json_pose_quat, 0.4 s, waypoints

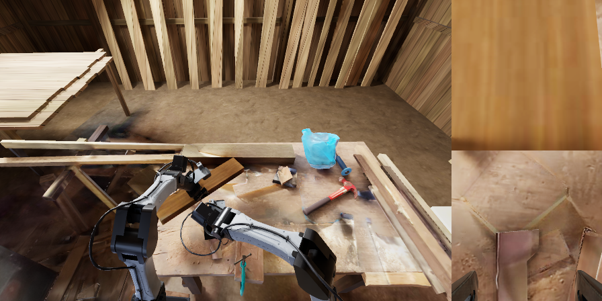R 256 84 122, 41 10 -91, 20 -98 -1, 67. L 442 180 123, 40 -44 -80, -76 -65 -2, 85. Camera -81 28 899, 70 5 -71, 6 -100 -1
{"right": {"position": [0.256, 0.084, 0.122], "rotation": [0.028, -0.972, -0.099, -0.213], "gripper": 0.067}, "left": {"position": [0.442, 0.180, 0.123], "rotation": [0.122, 0.861, -0.402, 0.288], "gripper": 0.085}}

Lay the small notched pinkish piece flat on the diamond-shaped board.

{"right": {"position": [0.237, 0.100, 0.075], "rotation": [0.013, -0.971, -0.080, -0.224], "gripper": 0.066}, "left": {"position": [0.445, 0.178, 0.143], "rotation": [0.120, 0.852, -0.402, 0.314], "gripper": 0.043}}
